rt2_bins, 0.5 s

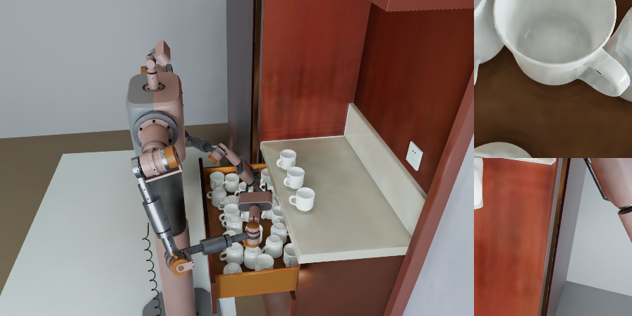R 410 -95 267, 23 97 -9, -97 22 -13, 78. L 457 99 125, 60 -5 -80, -9 -100 0, 78. Camera 111 -1554 1440, 12 82 -56, 99 -14 0

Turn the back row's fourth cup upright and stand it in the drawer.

0 128 128 128 128 128 128 0 126 110 130 128 125 113 1
